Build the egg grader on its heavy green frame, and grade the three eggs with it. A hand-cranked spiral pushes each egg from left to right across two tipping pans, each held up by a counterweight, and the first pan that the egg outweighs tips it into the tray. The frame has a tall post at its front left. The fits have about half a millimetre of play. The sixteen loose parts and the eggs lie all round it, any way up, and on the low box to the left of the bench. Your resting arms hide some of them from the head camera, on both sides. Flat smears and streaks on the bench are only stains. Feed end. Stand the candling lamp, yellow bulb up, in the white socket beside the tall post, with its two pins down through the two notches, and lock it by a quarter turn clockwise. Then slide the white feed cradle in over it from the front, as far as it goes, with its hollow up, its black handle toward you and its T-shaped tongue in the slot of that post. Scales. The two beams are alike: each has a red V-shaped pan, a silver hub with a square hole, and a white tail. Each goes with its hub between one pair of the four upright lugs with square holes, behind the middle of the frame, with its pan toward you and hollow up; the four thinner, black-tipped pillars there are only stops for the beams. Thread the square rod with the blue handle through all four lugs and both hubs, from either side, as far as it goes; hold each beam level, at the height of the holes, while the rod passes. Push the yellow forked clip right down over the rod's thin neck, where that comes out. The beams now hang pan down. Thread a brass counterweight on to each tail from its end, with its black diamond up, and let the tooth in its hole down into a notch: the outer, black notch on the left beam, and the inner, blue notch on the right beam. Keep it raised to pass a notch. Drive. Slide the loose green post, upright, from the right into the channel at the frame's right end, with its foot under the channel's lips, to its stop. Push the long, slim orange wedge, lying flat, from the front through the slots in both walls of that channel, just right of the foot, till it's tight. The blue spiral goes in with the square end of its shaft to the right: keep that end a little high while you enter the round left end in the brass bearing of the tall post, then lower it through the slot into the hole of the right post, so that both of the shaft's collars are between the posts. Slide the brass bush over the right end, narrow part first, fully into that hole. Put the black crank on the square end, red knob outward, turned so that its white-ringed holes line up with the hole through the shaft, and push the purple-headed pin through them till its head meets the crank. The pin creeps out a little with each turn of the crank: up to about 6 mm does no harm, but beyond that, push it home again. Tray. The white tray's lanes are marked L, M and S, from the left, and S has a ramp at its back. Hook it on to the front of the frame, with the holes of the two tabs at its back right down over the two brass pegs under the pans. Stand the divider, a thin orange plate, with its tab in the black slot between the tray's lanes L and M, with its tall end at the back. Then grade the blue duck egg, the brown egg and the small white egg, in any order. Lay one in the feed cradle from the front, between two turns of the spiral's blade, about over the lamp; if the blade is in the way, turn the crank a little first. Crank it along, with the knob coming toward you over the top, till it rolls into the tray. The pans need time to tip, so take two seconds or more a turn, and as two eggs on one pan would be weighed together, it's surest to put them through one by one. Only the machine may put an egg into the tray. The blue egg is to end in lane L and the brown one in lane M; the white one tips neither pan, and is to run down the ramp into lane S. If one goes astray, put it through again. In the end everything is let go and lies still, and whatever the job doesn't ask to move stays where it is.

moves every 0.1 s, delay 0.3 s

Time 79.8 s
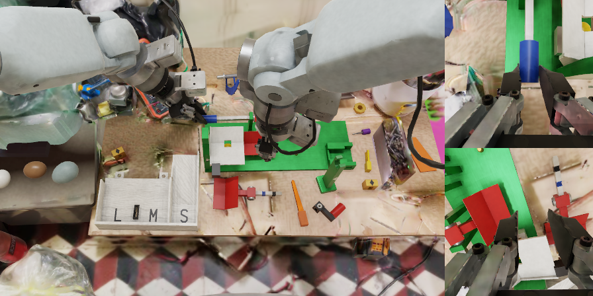C564 R520685332504600502474503404027e571540308 L487693360550587501502500400018e419566302

R501516489499493499500
R500514489498495499500
R501511491499496499500
R500510494500496500500
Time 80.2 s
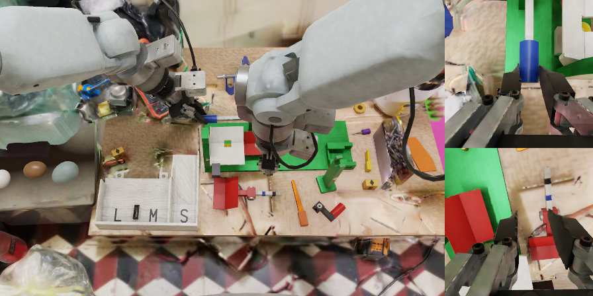C564 R521691328506600501485502401027e566542309 L487693360550587501502500400018e419566302

R501510492499496500500
R501508493499497499500
R499506495499497499500e502509500
R499507496e504510500
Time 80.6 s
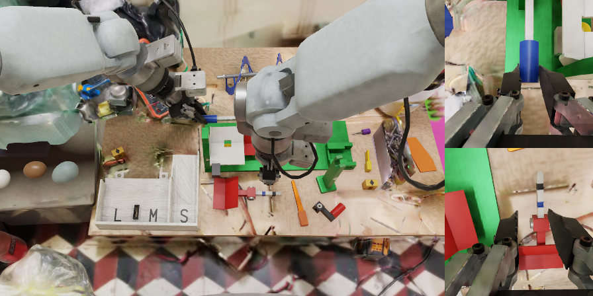C564 R521695325507600501490501400027e564545309 L487693360550587501502500400018e419566302

R499507495499498500500
R500507495
R500505496500498500500
R500503497
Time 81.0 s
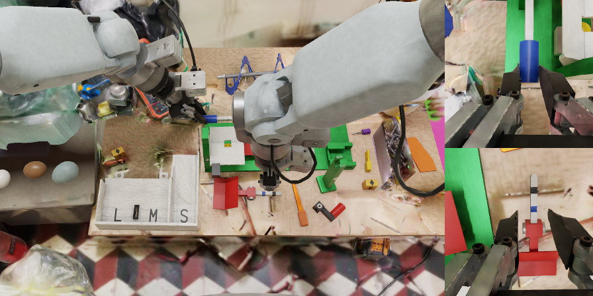C564 R522698324508600500494500400027e564547309 L487693360550587501502500400018e419566302

hold
hold
hold
hold
